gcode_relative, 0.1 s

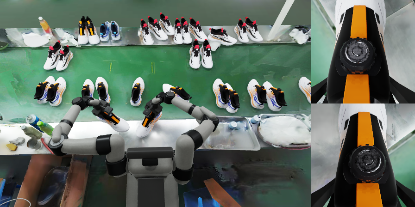R 385 -16 117, -28 22 -93, 62 79 0, 61. L 382 294 151, -19 -30 -93, -85 53 0, 62. Camera -179 -4 1315, 48 -3 -88, -5 -100 1

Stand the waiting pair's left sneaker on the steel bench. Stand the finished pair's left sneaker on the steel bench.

T1 G91 G1 X-6.1 Y3.5 Z-1.2 A0.0 B0.3 C3.1 S20.3
T2 G91 G1 X-5.9 Y3.3 Z-3.1 A0.0 B0.0 C-4.0 S21.5
